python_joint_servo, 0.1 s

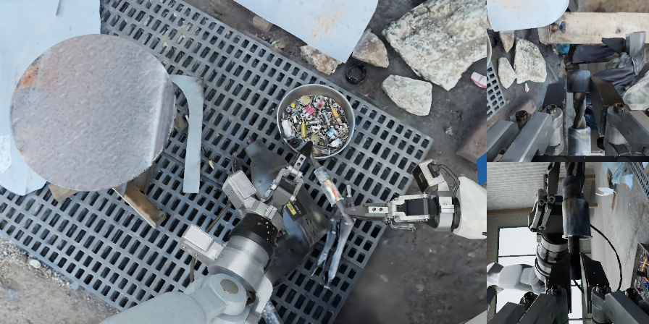R joints -88 42 0 107 103 -19 -34, 284 -24 324, 50 87 3, 1 3 -100, 10. L joints 162 43 -68 -111 -155 -24 37, 400 -17 325, 50 -83 -24, 0 -28 96, 19. Camera 167 228 1373, 24 -14 -96, -50 -87 0
right.servo_j([-1.538, 0.736, 0.003, 1.870, 1.799, -0.325, -0.600])
right.gripper.move(0.010)
left.servo_j([2.821, 0.747, -1.180, -1.937, -2.710, -0.411, 0.637])
left.gripper.move(0.019)

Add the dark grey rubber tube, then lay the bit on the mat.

right.gripper.move(0.000)
left.servo_j([2.826, 0.741, -1.174, -1.952, -2.703, -0.426, 0.638])
left.gripper.move(0.000)
